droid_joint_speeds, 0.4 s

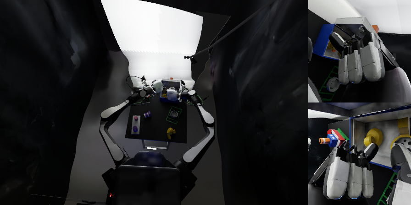R joints -17 -81 112 -100 55 -37, 614 -143 90, 28 -3 -96, -6 -100 1, 23, tips 40 96 67, 43 47 72, 23 74 5, 38 72 -10, 49 71 -26. L joints 5 -87 93 143 -15 -19, 625 32 163, 27 11 -96, 43 -90 2, 28, tips 34 -100 74, 34 -45 76, 17 -76 7, 31 -76 -4, 42 -80 -24. Camera -171 -5 1272, 51 2 -86, 4 -100 0

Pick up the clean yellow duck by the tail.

[0.07, 0.15, -0.26, -0.09, -0.11, 0.09, 0.68, 0.000, 0.000, 0.000, 0.000, 0.000, 0.000, 0.000, 0.000, 0.000, 0.000, 0.000, 0.000, 0.000, 0.000, 0.000, 0.32, 0.40, -1.19, -0.62, 0.98, 0.66, 0.60, 0.000, -0.003, 0.001, 0.000, 0.003, 0.001, 0.000, 0.000, 0.000, 0.000, 0.000, 0.000, 0.000, 0.000, 0.000]
